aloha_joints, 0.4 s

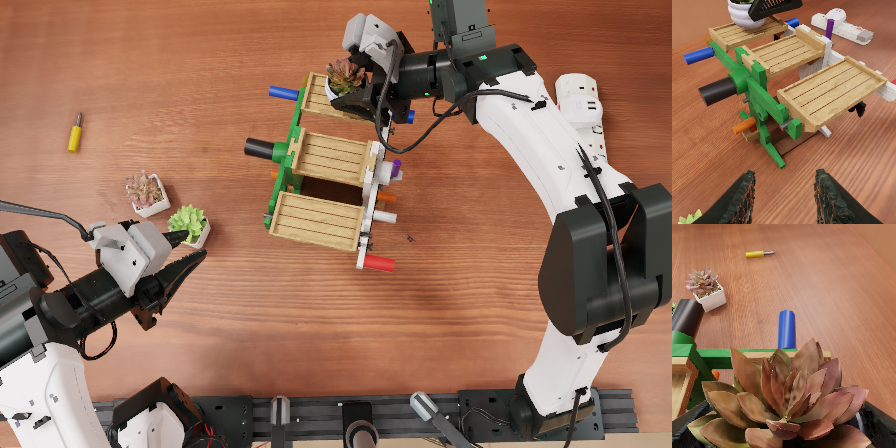R joints 16 113 91 -28 -49 -41, 438 3 200, 21 84 -50, 97 -24 0, 60. L joints 32 52 46 -70 65 75, 203 196 237, 57 -71 -41, -78 -62 -2, 27. Camera 27 19 880, 30 0 -95, -3 -100 -1
[0.556, 0.901, 0.811, -1.226, 1.129, 1.312, 0.29, 0.284, 1.970, 1.587, -0.484, -0.855, -0.723, 0.66]

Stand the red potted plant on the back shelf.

[0.556, 0.901, 0.811, -1.226, 1.129, 1.312, 0.29, 0.287, 1.978, 1.550, -0.433, -0.852, -0.722, 0.59]
